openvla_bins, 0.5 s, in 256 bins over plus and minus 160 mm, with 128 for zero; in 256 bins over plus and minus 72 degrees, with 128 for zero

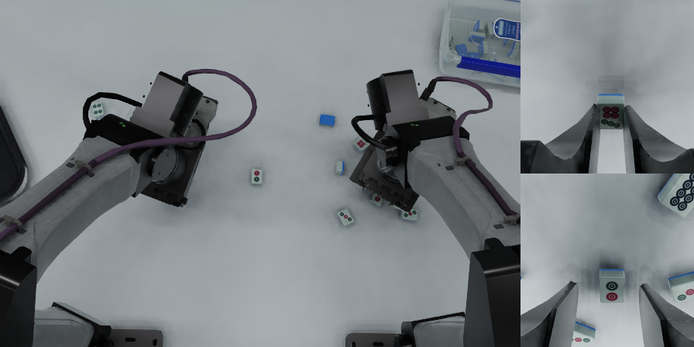R 183 25 873, 14 9 99, 84 51 -17, 42. L -130 28 865, 11 9 99, 93 34 -13, 16. Camera 860, -1 -32 -95

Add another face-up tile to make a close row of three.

129 127 128 128 128 128 125 202 98 137 133 125 102 26
